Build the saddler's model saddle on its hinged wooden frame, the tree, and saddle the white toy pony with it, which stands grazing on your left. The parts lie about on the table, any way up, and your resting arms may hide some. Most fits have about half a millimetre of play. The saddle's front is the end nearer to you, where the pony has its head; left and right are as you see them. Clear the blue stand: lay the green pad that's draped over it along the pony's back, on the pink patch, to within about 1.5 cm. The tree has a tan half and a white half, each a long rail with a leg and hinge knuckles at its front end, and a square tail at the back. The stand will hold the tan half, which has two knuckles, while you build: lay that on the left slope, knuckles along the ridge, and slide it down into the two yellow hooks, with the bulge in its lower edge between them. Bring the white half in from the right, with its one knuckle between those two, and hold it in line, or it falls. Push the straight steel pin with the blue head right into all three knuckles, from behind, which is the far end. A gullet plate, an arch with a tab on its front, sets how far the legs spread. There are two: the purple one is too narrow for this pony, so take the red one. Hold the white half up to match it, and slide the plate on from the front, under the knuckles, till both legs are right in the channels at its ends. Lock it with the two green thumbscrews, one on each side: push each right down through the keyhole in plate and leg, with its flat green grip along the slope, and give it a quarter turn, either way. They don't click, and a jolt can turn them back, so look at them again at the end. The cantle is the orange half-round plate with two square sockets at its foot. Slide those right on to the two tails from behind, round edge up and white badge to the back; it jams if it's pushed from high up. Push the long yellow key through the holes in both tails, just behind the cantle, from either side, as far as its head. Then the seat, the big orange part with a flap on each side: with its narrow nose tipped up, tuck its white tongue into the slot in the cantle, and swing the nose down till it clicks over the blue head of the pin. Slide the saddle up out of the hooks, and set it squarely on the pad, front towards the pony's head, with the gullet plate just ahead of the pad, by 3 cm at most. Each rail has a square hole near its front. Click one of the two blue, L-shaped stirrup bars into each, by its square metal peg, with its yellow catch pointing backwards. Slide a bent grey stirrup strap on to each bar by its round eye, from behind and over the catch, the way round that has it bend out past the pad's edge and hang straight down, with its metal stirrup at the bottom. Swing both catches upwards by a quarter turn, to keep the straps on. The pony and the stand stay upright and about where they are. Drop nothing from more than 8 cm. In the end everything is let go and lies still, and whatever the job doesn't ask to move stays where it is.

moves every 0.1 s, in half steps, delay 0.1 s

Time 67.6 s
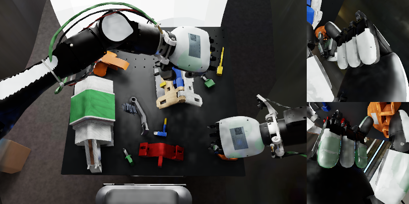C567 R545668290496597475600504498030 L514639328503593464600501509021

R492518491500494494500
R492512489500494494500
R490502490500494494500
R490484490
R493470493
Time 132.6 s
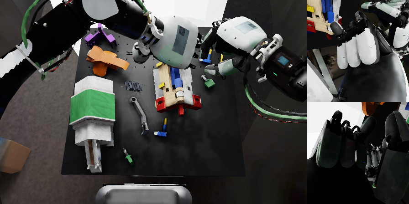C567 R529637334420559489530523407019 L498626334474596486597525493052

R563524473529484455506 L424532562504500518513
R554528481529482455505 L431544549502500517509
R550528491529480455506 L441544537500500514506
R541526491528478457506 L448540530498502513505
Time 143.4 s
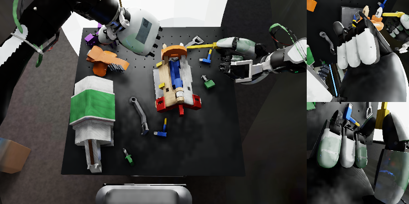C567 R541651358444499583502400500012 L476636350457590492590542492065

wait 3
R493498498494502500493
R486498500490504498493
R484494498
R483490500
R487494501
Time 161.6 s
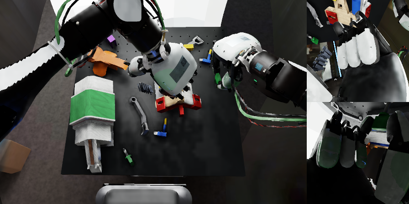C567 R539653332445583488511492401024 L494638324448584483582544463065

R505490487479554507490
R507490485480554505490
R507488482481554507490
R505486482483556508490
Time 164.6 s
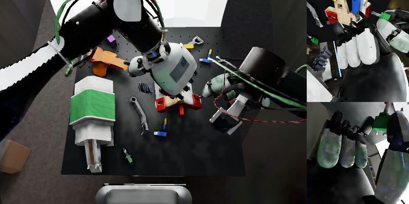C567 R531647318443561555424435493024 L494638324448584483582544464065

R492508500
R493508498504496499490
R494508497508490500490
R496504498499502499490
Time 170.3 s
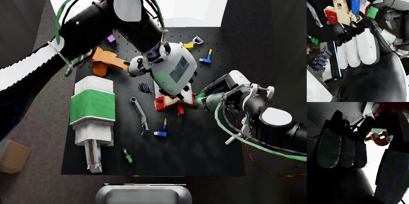C567 R526654318411531534455458421024 L494638324448584483582544464065

R507506496524470499490
R506506497523472500490
R504508496523472498490
R504508499524472496490
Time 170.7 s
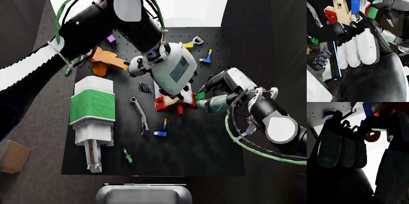C567 R526654318405524520473472408024 L494638324448584483582544464065

R507508502526472498490
R507508502526472498490
R507508502527472496490
R504508502528472498490
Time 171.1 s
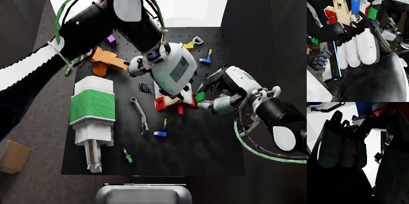C567 R526654318402521505492488401024 L494638324448584483582544464065

R503508503527472499490
R503506503516484499490
R501504501506494497490
hold
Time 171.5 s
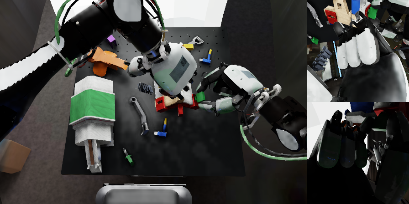C567 R526654319402521494506502400024 L494638324448584483582544464065

hold
hold
R501500501501500501519
R501500501501500501519
R500500500500500500511
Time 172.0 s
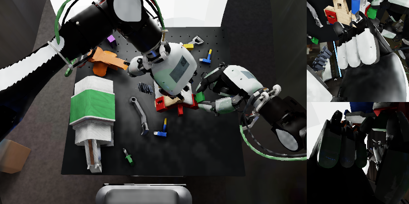C567 R526654319402521494507502400026 L494638324448584483582544464065

R501502499500500500507
R500500500500500500506
R500500500500500500505
R500500500500500500505
R511498500499500499505
R521496502
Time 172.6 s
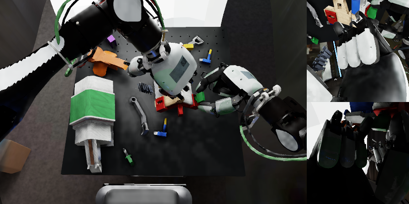C567 R526654318402521494507502400030 L494638324448584483582544464065

R527494502
R527496502503504497500
R518498502
R510498502
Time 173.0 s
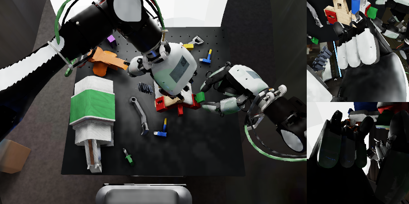C567 R529654319402522496505502400031 L494638324448584483582544464065

R504498502
hold
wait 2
R510496502 L489502508499492490500
R517492503 L476504518499486482500
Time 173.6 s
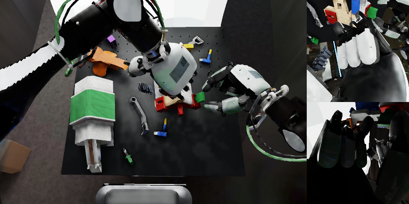C567 R530653319403522497504503400031 L495638323449584483583542463065

R520486506500502497500 L457502530499476473496
R521480510501502499500 L444500537499468467500
R512474521504508496500 L445506538502462459494
R506470533510514493500 L451514539504458455500
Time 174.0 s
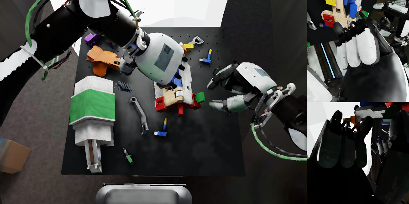C567 R533652320403524499502503400031 L491637328471593477594523475065

R499468534510518493500 L450516537504452458494
R495468530507520493500 L447516540504448463495
R491468522503518492500 L445512541503444469493
R488466517502518493500 L443514541501442475495
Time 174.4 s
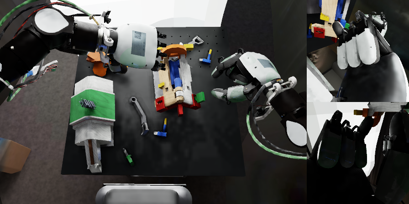C567 R535648327406533513490510401031 L487638335509597476600492504060

R484466507497516491496 L447516540496440479494
R479468495492512491500 L451522539492438483495
R467466477489504494500 L458530537490440490493
R460464467489498494500 L464538535487442495495
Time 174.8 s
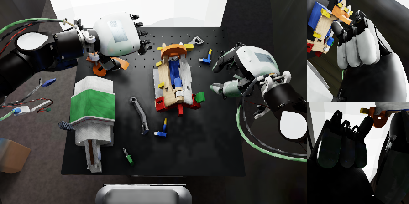C567 R534644328413545521481509402031 L479640344534592483587476544053

R449464452487490493500 L462540539486442505500
R440460444487484495500 L460542539484442512500
R421450432494470500500 L458528543488446522500
R410446426500458500500 L455518543489450529500
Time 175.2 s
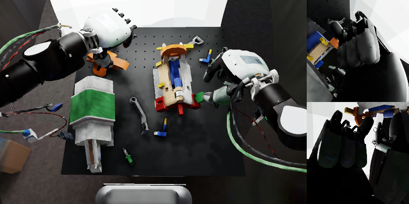C567 R526640318417555509490501401031 L469647352536593490562485577050

R400448430511448500500 L471520528488464525500
R392448437520442503500 L491532511490476518500
R401462437524440499500 L503536503494490511500
R405472433523438498500 L510536499
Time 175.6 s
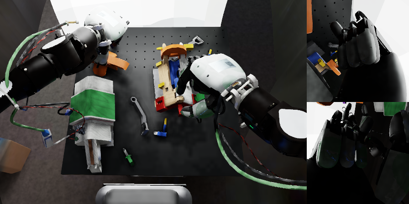C567 R509631306419557486524509403031 L464652356524597490544498590050

R418486426521438493500 L509532497
R428494422521438491500 L506524497
R441502421522440485500 L503514500
R449508418520440483500 L503506500
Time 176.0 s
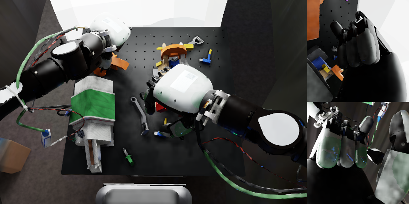C567 R495629293433565465560520423031 L465657355522597489544500590050

R462516423519442479495
R475522427523442475495
R488528442529444469500
R497530445526448469500
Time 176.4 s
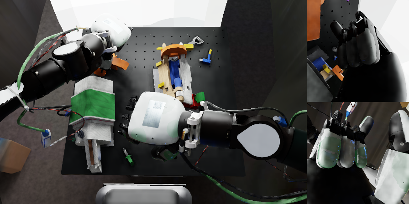C567 R490633279460579454587517454028 L465658355522597489544500590050

R506534461529450467500
R515536469529454467500
R516538488533454468500
R514540497535454470500
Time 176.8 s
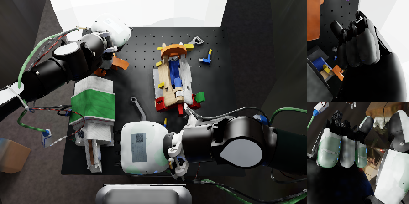C567 R493640273494593465599501486028 L465658355522597489544500590050

R500540500531452484500
R486538497530450494500
R479538492520458503500
R472534497518462507500
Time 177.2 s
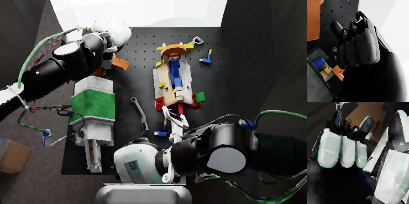C567 R492646274510599492598492519028 L465658355522597489544500590050

R472532497514470512500
R469530499517472514500
R472528499515476516500
R472528499517478517500
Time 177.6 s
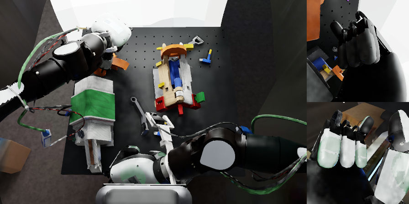C567 R486651276500600510591496541028 L465658355522597489544500590050

R474526502518482516500
R479528504517486514500
R484536504513490510500
R489546503507496507500
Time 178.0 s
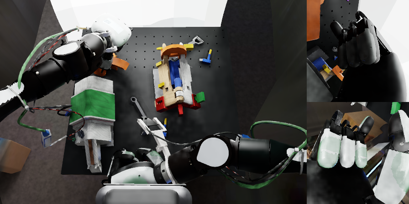C567 R480654278485596525585500553028 L465658355522597489544500590050

R493546501
R497546497
R497536497
R497528497
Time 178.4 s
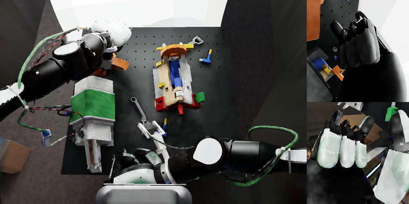C567 R479661279482594528584500554028 L465658355522597489544500590050

R497516497
R497508497
hold
hold
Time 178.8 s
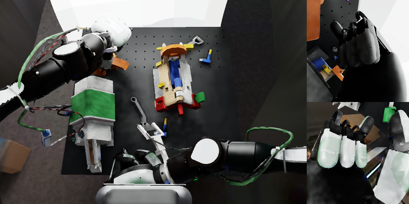C567 R479664279482595527584500554028 L465658355522597489544500590050

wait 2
R500516503
R498530504
R498536504
R497536500
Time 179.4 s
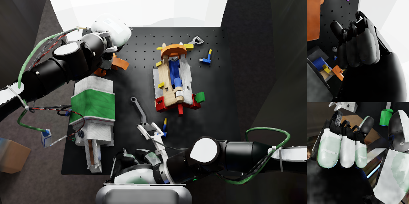C567 R479667280482594528584500554028 L465658355522597489544500590050

R497524497497500497492
R497516494496500498492
R494506497500500500488
R499506499500500500492
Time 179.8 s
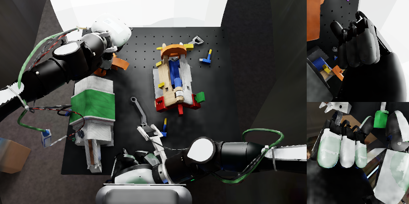C567 R478671280483595527584500554020 L465658355522597489544500590049

R499504499500500500485
R500502500500500500488
hold
hold
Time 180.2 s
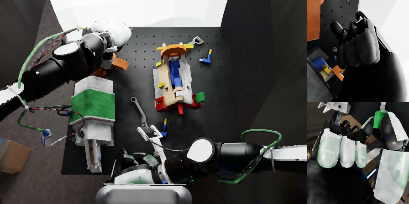C567 R478671280483595527584500554008 L465658355522597489544500590049

hold
R500496500
R500490500
R500478500
R500470500
R499458501
R498452504
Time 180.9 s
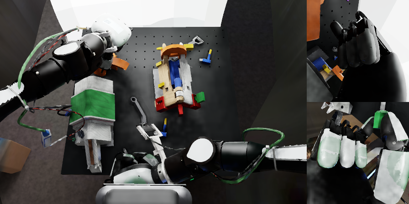C567 R478669279484595525585500553008 L465658355522597489544500590049

R498466504
R500482506
R500494503
hold
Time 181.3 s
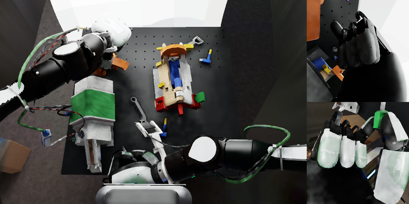C567 R478664280483595526585500553008 L465658355522597489544500590049

hold
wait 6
R503484509499504499498
R504468516497510500498
R508456543497524503498
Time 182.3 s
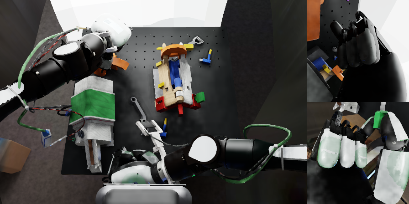C567 R478662280485596525586501551008 L465658355522597489544500590049

R516458563493538504498
R522456581491550505498
R527452585490556510498
R524448585490558513498
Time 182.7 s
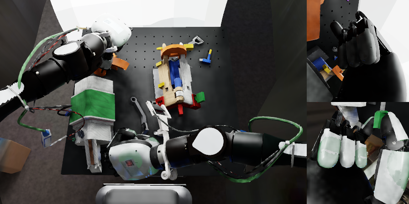C567 R481655291488597521596506527008 L465658355522597489544500590049

R521450582487558515498
R510454577490556515498
R504458568487554518498
R504466557484554515498
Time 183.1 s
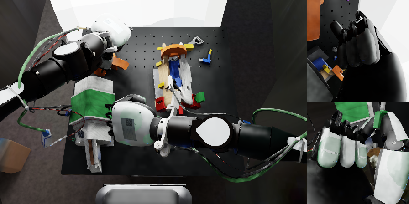C567 R485646305485598516598517487008 L465658355522597489544500590049

R506472552480556514498
R506482541476554515498
R508482537479552512498
R511488529477552511498
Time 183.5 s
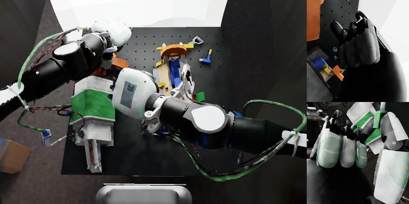C567 R487642315481598509583521449008 L465658355522597489544500590049

R509492521477552511498
R505496514476552509498
R503500506474552508498
R493502498476550507498
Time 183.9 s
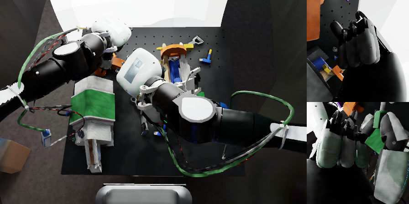C567 R491641318475597500557514419008 L465658355522597489544500590049

R487502493479546507498
R478504488481544507498
R472504485484544507498
R475510485487534504498
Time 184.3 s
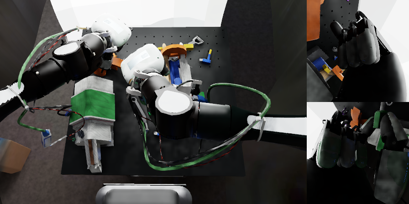C567 R490642318468595495524503403007 L465658355522597489544500590049

R480514485490524501498
R493518490494512500498
R504518496499502499498
R510518499
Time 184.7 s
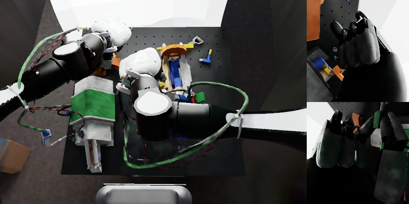C567 R488644316466594495510498400007 L465658355522597489544500590049

R513516499
R511512500
R506508500
R501504499
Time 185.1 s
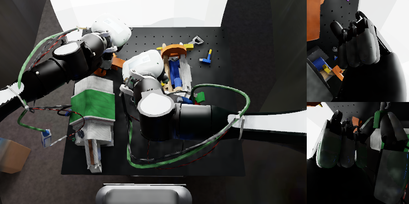C567 R490646316466594495509498400007 L465658355522597489544500590049

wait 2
R503504500
R506504500501502499498
R508506500
R507506499502502496498
R507508499
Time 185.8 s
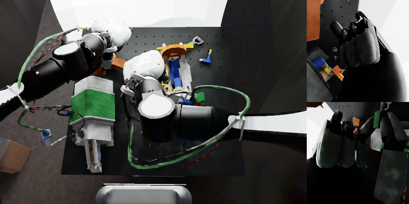C567 R490646316466594496509499400007 L465658355522597489544500590049

R506510500
R504510499
R507510499
R504508499
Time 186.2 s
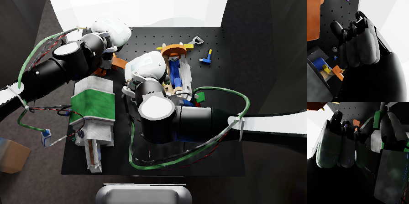C567 R491647316467594497508499400007 L465658355522597489544500590049

R503504500
hold
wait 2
R504502502497496500498
R506504503494490500498
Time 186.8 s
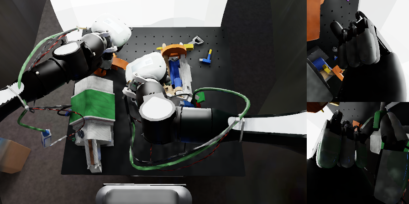C567 R491648316468595496509499400007 L465658355522597489544500590049

R504504502503504500498
R503504497513518502498
R504504499504502499498
R506504500490484496498
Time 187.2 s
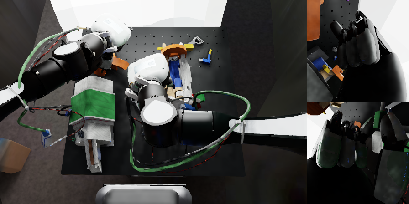C567 R492649316466594499506502400007 L465658355522597489544500590049

R503502500496498501498
R503504500508518503498
R506506500504504499498
R504504502493486496498
